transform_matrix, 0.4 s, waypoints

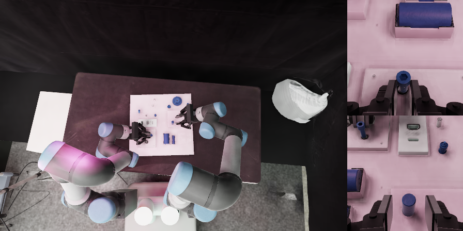R 471 -129 103, -1 71 -70, 100 2 0, 28. L 395 51 43, 2 -71 -70, -100 -2 0, 11. Camera 140 -86 1445, 26 -1 -97, -1 -100 1
right matrix: -0.016 1.000 -0.013 0.471 0.705 0.021 0.709 -0.129 0.709 0.002 -0.705 0.103; gripper: 0.028
left matrix: 0.016 -1.000 0.019 0.395 -0.704 -0.024 -0.710 0.051 0.710 -0.002 -0.704 0.043; gripper: 0.011

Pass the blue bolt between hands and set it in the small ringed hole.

right matrix: -0.016 1.000 -0.014 0.471 0.705 0.021 0.709 -0.129 0.709 0.002 -0.705 0.103
left matrix: 0.016 -1.000 0.018 0.395 -0.704 -0.024 -0.710 0.050 0.710 -0.001 -0.704 0.038; gripper: 0.000
